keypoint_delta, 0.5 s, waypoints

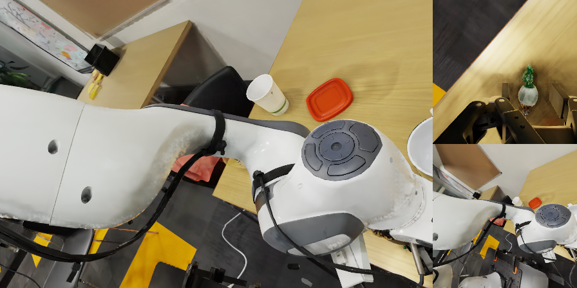R -72 589 165, -3 100 0, -13 0 99, 50. Camera 604, -53 60 60, 74 67 0

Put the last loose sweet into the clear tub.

R502501499504500504505500496
